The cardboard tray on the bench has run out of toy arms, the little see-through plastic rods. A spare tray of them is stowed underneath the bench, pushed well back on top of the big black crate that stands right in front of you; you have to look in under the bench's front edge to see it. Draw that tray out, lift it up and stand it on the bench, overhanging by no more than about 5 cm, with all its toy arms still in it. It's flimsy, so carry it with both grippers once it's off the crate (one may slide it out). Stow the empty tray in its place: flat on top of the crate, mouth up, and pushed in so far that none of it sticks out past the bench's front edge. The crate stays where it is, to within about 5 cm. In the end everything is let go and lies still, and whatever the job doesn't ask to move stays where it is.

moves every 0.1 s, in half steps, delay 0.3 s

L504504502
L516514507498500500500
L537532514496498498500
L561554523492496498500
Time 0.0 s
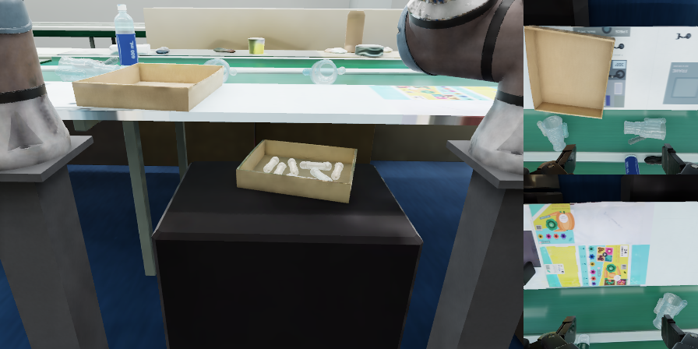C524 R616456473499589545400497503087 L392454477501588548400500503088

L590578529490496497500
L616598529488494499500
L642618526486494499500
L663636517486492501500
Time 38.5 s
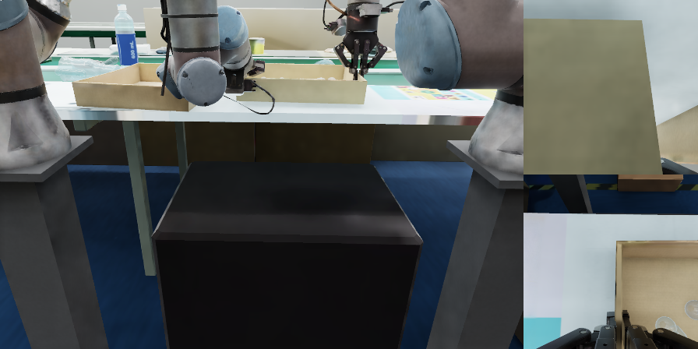C524 R559548487500599484400500501009 L485546504504543590400500505009

R500504504 L500504504
R500502502500502500527 L500502502500500498527
R500500502500502500527 L500502502500500498527
R500500502500502500527 L500500502500500498527
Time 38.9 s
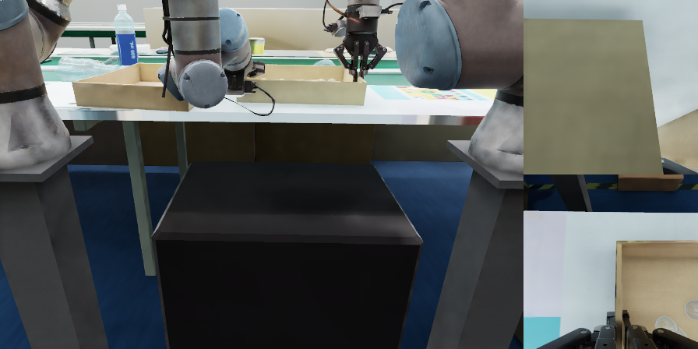C524 R560549488500599484400500501009 L486547505504543590400500505009

R500500502500500500527 L500500502500500500527
R500500500500500500521 L500500500500500500521
R500500500500500500505 L500500500500500500506
hold
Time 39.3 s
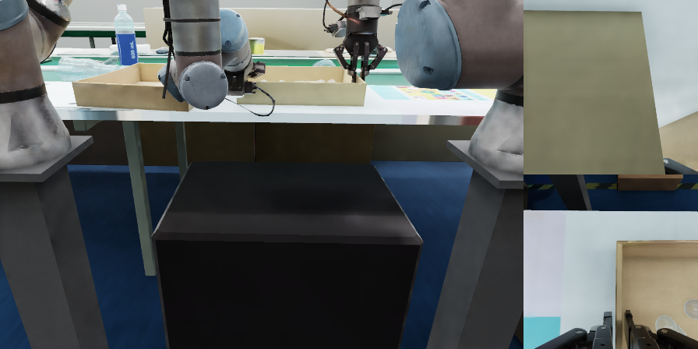C524 R560549488500599484400500502023 L486547505504543590400500505023

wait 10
R500484500 L500486500
R500470500 L500472500
R498442500 L500446500
R496420502 L498424500
R488418499504500500500 L492422498498500500500
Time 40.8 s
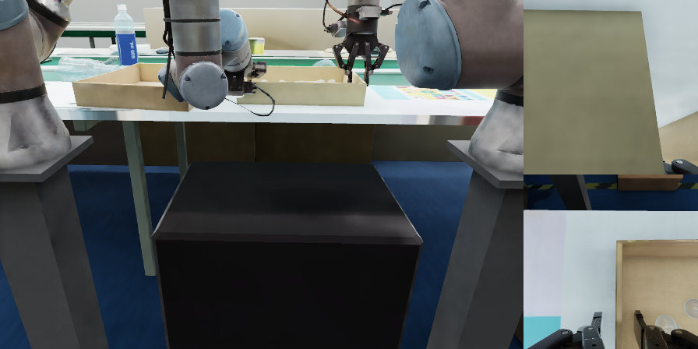C524 R560549488500599484400500502036 L486547505504543590400500505036

R480422497506500500500 L488426499494502500500
R460432494514502501500 L470434496486502501500
R443438491518502501500 L454438493478502501500
R417434487528504500500 L429436488464502502500
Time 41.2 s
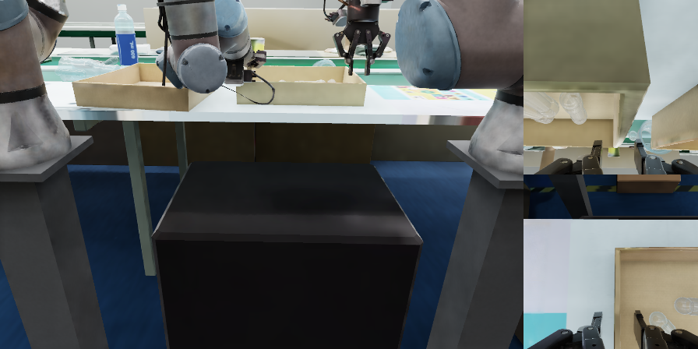C524 R559541488500599484400500502036 L485540505504543590400500505036

R397430480534504500500 L409432485454504503500
R382424477538504498500 L393428480446504503500
R372420473542506498500 L383424479440504503500
R368418473542506498504 L376422475438504504500
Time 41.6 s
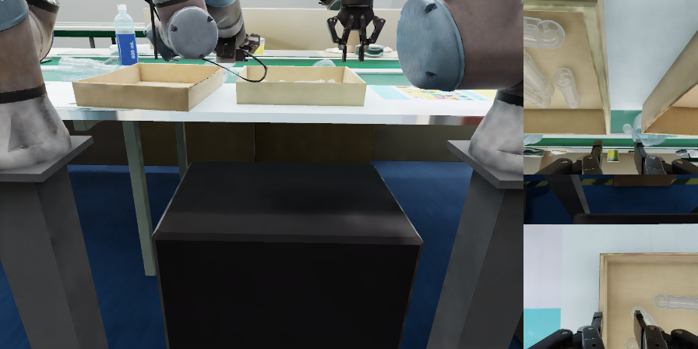C524 R553533487500600492400500503036 L481532504505551586400500506036

R366418472544506498500 L374418475438504504500
R364416472544506498506 L374416473438506504505
R364416472544506498506 L374414473438506504505
R386430476538504498500 L394428476448504503507
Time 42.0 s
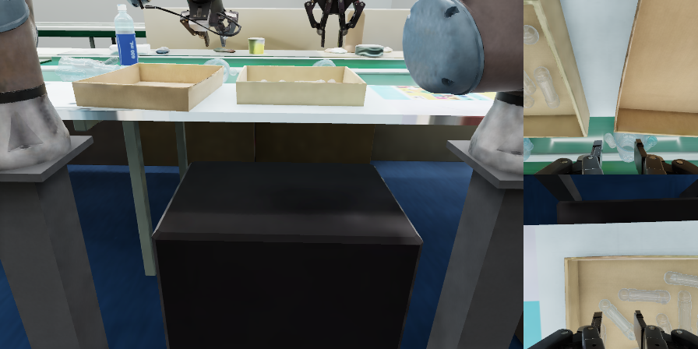C524 R538524484501600508400501505036 L467524503505570571400499507036

R407442483530504500500 L415440481458504502507
R429454486524502501500 L435452484468502502500
R441464489520502499500 L447462489474502501500
R449468491516502499500 L455466491478502501500
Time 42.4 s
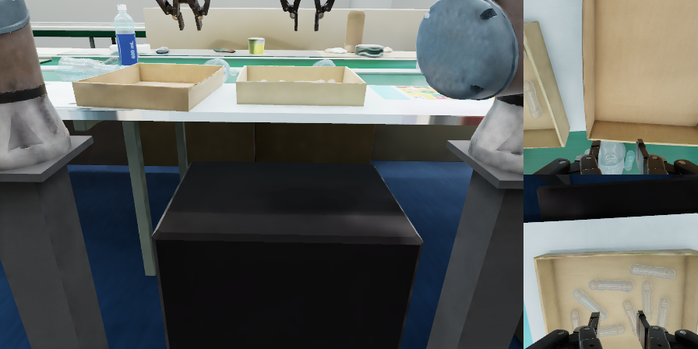C524 R523515481503597526400501508041 L453515500504586551400499510040

R454470493516502499500 L459470492480502501500
R462476494512502499500 L466474494484502501500
R460480494512502499500 L466478494484502501500
R460484494512502499500 L464480494482502501500
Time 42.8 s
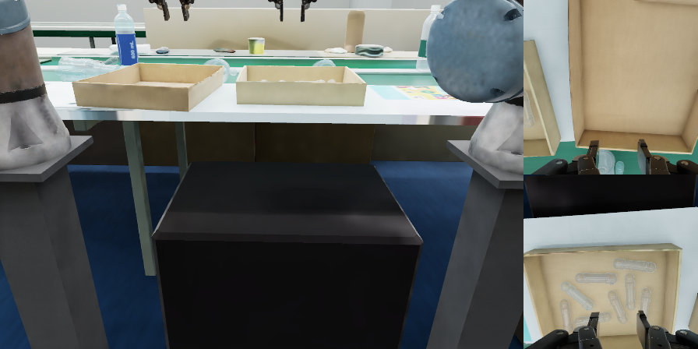C524 R515510479503594534400500509042 L446510498504591540401500511043

R456486493514502499500 L460482494482502501500
R454486493514502499500 L458484492480502501500
R452486493514502499500 L458484492480502501500
R456486493514502499500 L461486492482500501500
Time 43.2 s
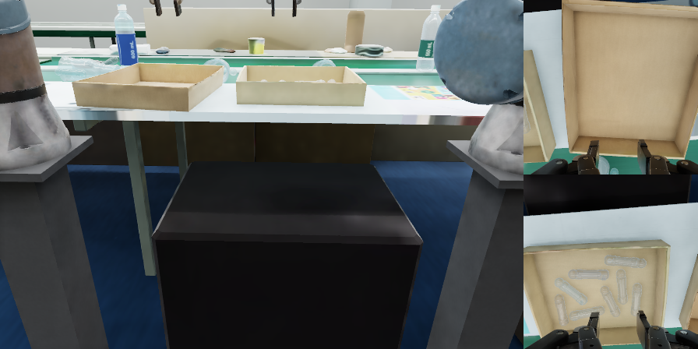C524 R511507479504592539400500510042 L442508497504594534401500511043

R456492493512502499500 L460490494482500501500
R456496493512502497500 L460496494482502501500
R454500493512502497500 L458500494482502501500
R451502491514502497500 L456502493482502503500
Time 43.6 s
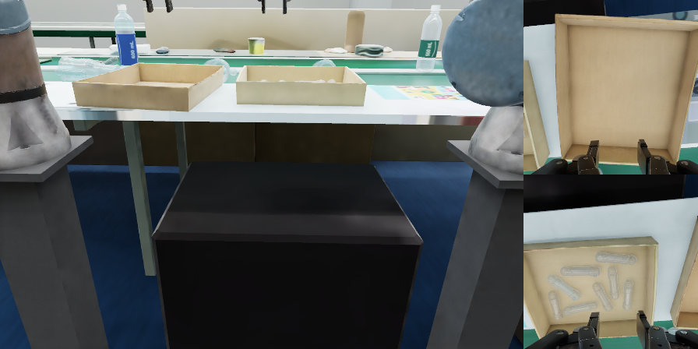C524 R505506478505590544401500511042 L436506496503597526401500512043

R451504491514502499500 L456502493482502503500
R458504492512502499500 L462502494484502503500
R458508492510502499500 L464506494486502501500
R458512492510502499500 L464510494486502501500
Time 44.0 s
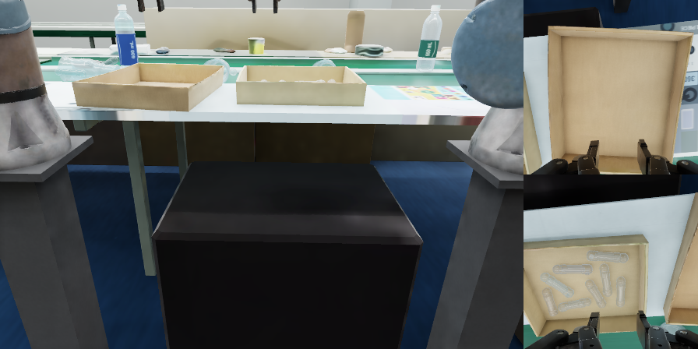C524 R500505477506587548401500512042 L431506495503598518401500513043

R458516492510502499500 L462516494486502501500
R456518493510502499500 L462518494486502501500
R456520493510502497500 L462520494486502501500
R456522493510502497500 L462520494486502503500
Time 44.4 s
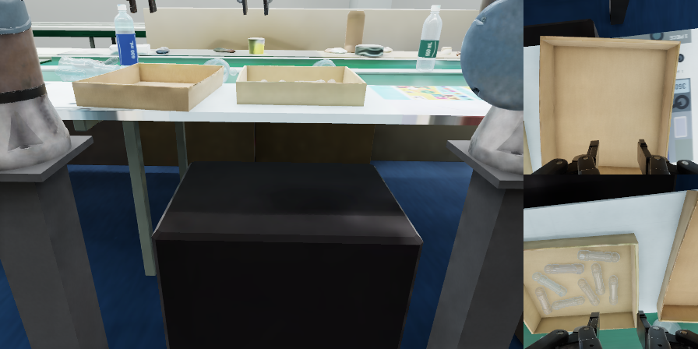C524 R495506476507585552401500512042 L427507494502599512401500513043

R462518494508500498500 L468516494488500503500
R464520494508500500505 L468518496488500503500
R463522492508500500505 L468520496490500501500
R461526492508502500505 L468524496490502501500
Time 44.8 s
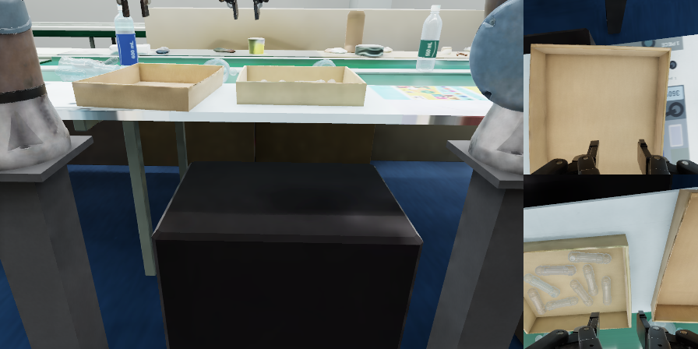C524 R490509475508583556401500513042 L422510494501600506401500514043

R461528492508502500505 L466526496490502501500
R459528492508502500500 L466528494488502501500
R459530492508502500500 L466528494488502501500
R459530492508502500500 L466528494488502501500
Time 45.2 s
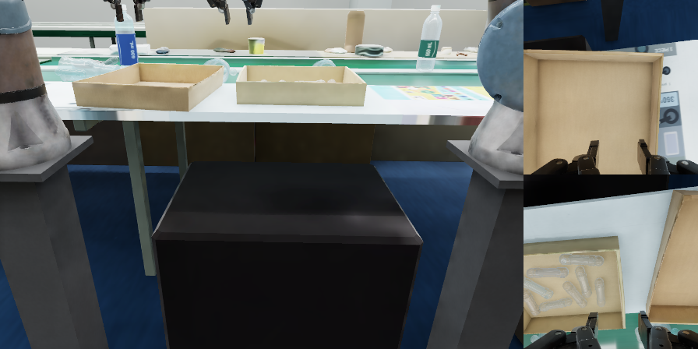C524 R486511474508581558401500514046 L418512493500600501401500514043

R464528494508502500500 L470526496490502501500
R464526494508502498500 L470526496490500503506
R462526494508500498500 L470526496490500503506
R461528492508500498500 L468526496490500503506
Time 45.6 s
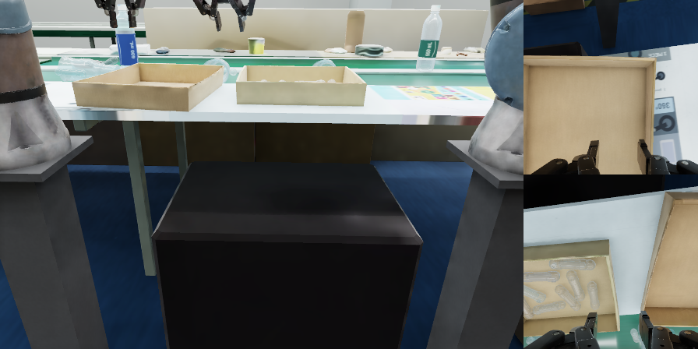C524 R481515473509579561401500515047 L414516492500600496401500515043

R459528492508500500500 L466528496490502503506
R459530492508502500500 L466528496490502501500
R459530492508502500500 L466528496488502501500
R459530492508502500500 L466528496488502501500
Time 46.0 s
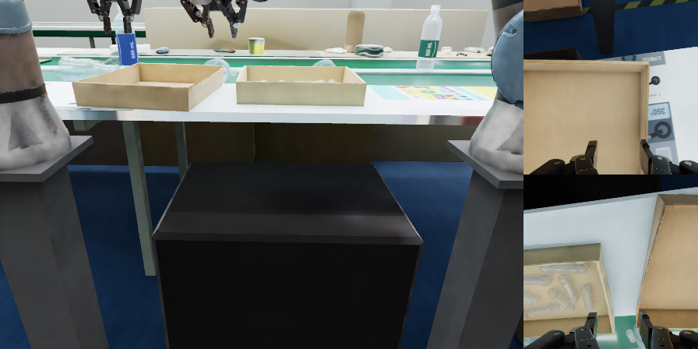C524 R477518472510577563401500515047 L410519491499600492401500515048

R463528492508502500500 L468526496490502501500
R465526492508502498500 L470524496490502501500
R468524494508502498500 L472522496492500500500
R470522494506502498500 L476520495492500502500
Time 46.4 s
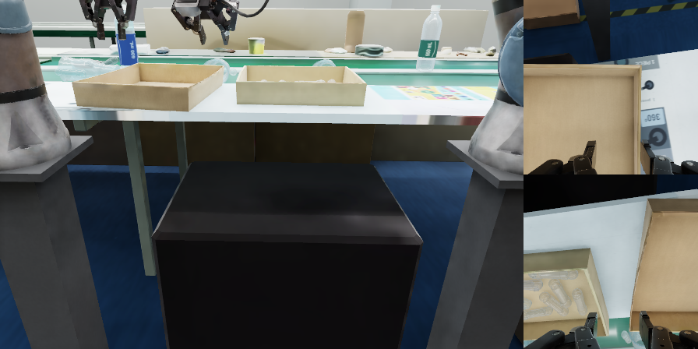C524 R472522471511575566401500516047 L406523491498599487401500516049

R472520496 L478518497492500502500
R474518495506500500500 L480516497494500502500
R476518495 L480514499494502500500
R478516495 L482514499
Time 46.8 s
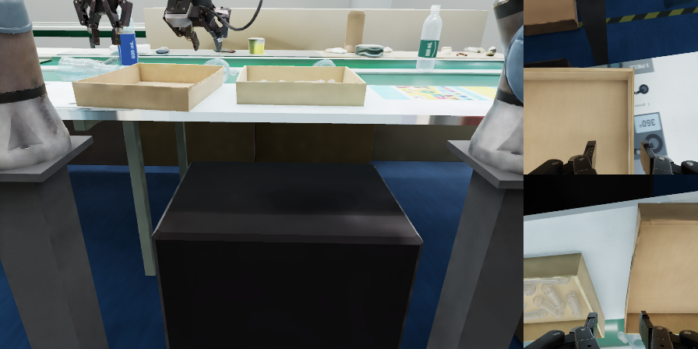C524 R468525470512572568401500517047 L403526490498599484401500517049

R480514495 L482512499496502500500
R482512497504500500500 L484510499
R484512497 L486510499496500500500
R486510497 L488508501
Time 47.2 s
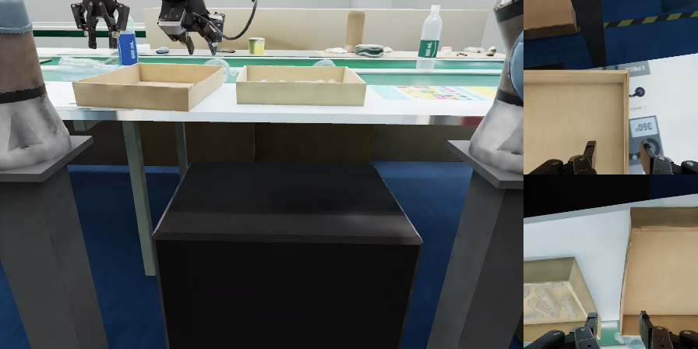C524 R466527470512571569401500517047 L401528490497598481401500517049

R488510497 L488508501
R488508499502502500500 L490506501496500500500
R490508499 L492506500
R490508499 L492504500
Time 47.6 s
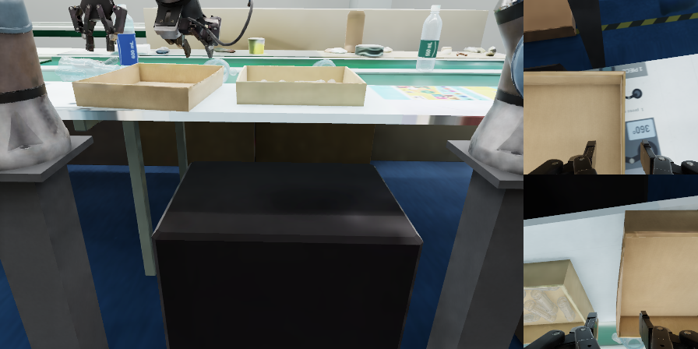C524 R464528469512570570401500517047 L399529489497598479402501517049

R492508498502500498500 L492504500
R492506498 L492504500
R492506498 L494504500498500502500
R492506498 L494504500
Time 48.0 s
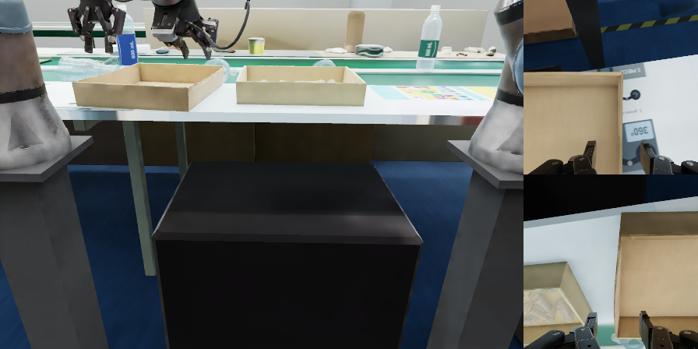C524 R463529469512570570402500517047 L398530489497598478402501517049

R492506498502500500500 L494504500
R492506498 L494504500
R492506498 L494504500498500500500
R492506498 L492504500
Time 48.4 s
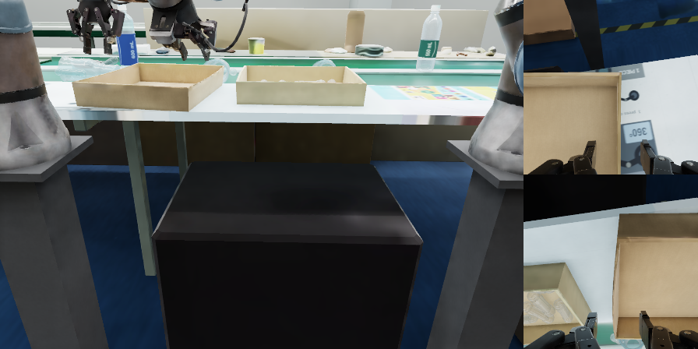C524 R462529469513569571401500517047 L397531489496597477402500517049

R492506498 L492504500
R492506498 L494502500
R494504498 L496502502
R494502498
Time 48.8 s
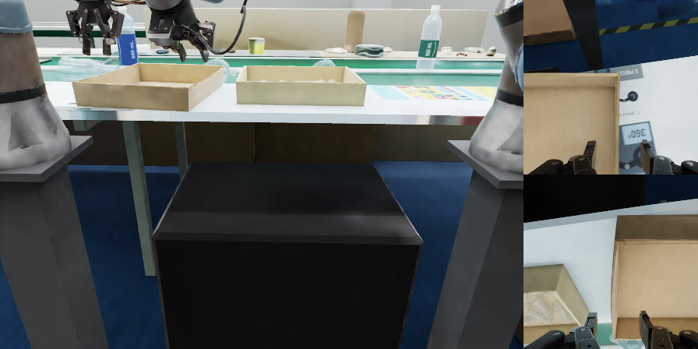C524 R461530469513569571402500517047 L397532489496597477402500517049

R496502498
hold
hold
hold
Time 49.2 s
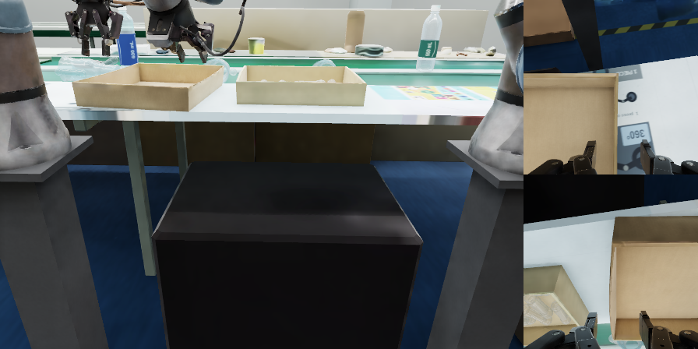C524 R460530469513569571402500517047 L396532489496597476402500517049

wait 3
R502512500 L500512498
R502524500 L500524496
R502534498 L502534494
R504544498 L502544492
R504548498 L502548492
R504540498 L502540494
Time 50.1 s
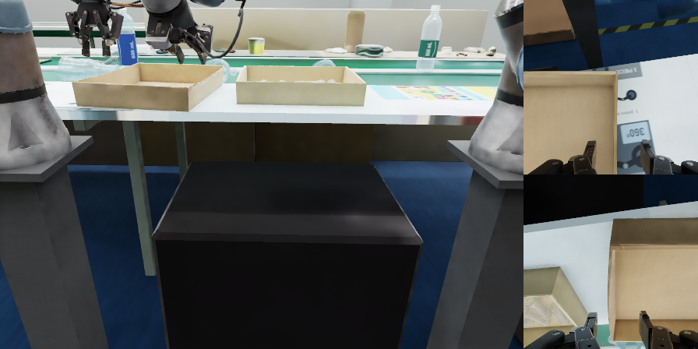C524 R460532469513569571402500517047 L396533489496597477402500517049

R504540498502500500493 L502542494498500500491
R502542498502500500493 L502542496498500500491
R502546498502500500493 L502546496498500500491
R502548498 L502548496
